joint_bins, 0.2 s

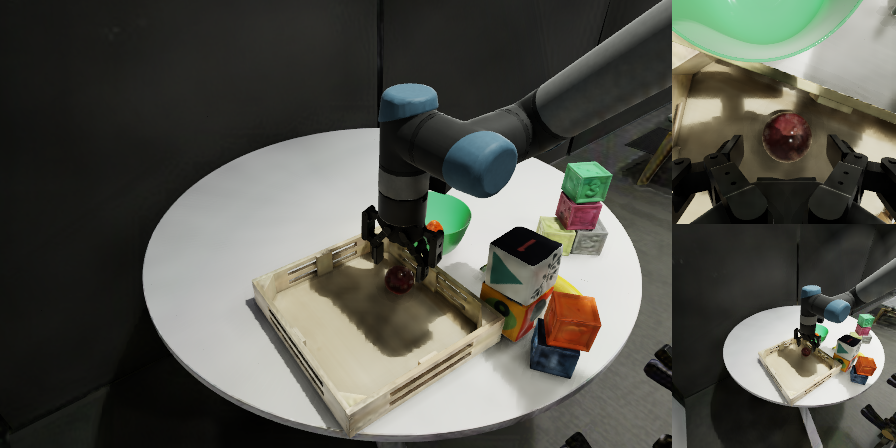R joints -181 -54 99 -136 -90 71, 630 122 60, 0 0 -100, -95 -30 -1, 74. Camera 208 521 555, 69 -45 -57, -57 -82 -5

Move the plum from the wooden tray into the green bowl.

128 132 129 123 128 128 224
